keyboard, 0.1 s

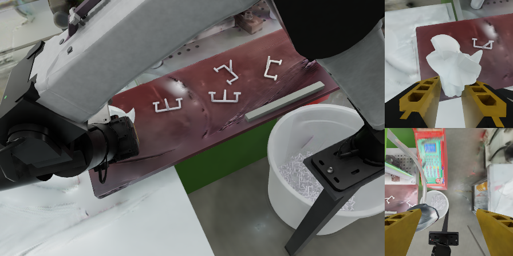R 546 131 673, -22 87 44, 90 1 43, 94. L -180 383 264, -10 79 61, 97 -5 23, 28. Camera 520, -9 81 58, 99 11 0

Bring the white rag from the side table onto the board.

L> r1 x28
